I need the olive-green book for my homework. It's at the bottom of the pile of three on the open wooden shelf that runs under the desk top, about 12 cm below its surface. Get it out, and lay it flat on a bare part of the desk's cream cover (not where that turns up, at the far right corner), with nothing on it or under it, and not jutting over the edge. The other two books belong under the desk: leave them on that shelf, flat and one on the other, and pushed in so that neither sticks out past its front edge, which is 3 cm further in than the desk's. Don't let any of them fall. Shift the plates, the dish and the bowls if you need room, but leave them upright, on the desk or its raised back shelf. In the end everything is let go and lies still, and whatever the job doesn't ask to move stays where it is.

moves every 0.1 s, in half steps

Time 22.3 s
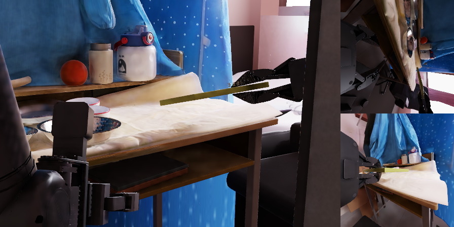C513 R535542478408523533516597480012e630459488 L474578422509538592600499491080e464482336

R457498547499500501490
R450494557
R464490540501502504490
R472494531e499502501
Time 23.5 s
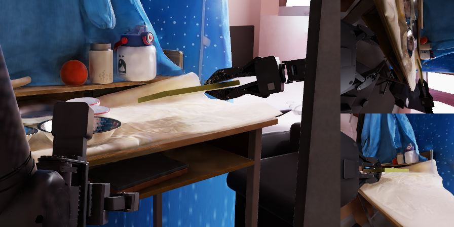C513 R522543494409524534517596478012e627460494 L474578422509538592600499491080e464482336

R490494510
R490494510
R489494509
R492494506
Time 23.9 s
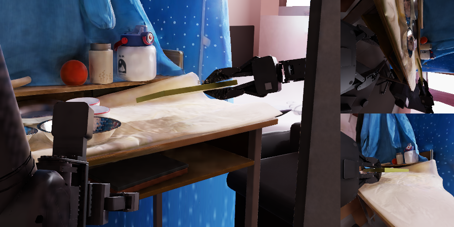C513 R521543496409524534517596478012e627461494 L474578422509538592600499491080e464482336

R494494503
R496494501
R496494501
R497494503
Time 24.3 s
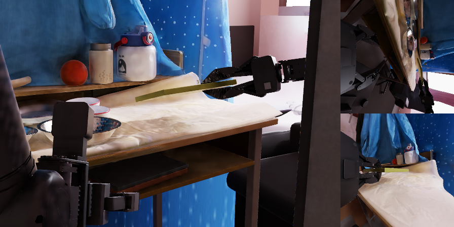C513 R521543496409523534516596478012e627461494 L474578422509538592600499491080e464482336

R499496501
hold
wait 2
R496514496493500496490
R494530492487498493490
